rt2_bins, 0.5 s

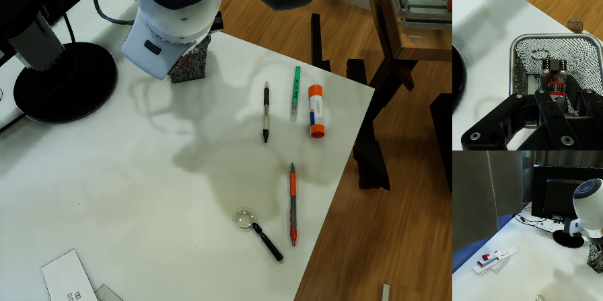R 357 -515 103, -59 -18 -79, -29 96 0, 27. Camera 811 -398 544, -46 -4 -89, -8 100 0

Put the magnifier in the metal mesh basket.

0 150 137 152 132 114 133 175
